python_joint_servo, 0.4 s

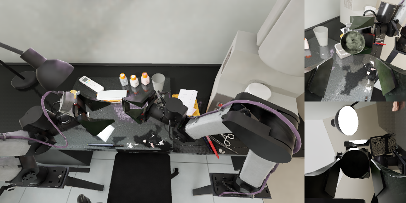R joints 54 108 43 67 -9 107, 239 39 189, 45 89 4, -24 16 -96, 60. L joints -45 70 14 64 20 -11, 205 108 196, 42 -90 14, -90 -41 13, 87. Camera -61 -81 645, 57 5 -82, 4 -100 -3
right.servo_j([0.950, 1.893, 0.753, 1.176, -0.151, 1.866])
right.gripper.move(0.060)
left.servo_j([-0.778, 1.219, 0.248, 1.118, 0.351, -0.185])
left.gripper.move(0.087)

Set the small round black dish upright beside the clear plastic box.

right.servo_j([0.949, 1.885, 0.745, 1.208, -0.161, 1.869])
right.gripper.move(0.045)
left.servo_j([-0.778, 1.224, 0.248, 1.135, 0.359, -0.193])
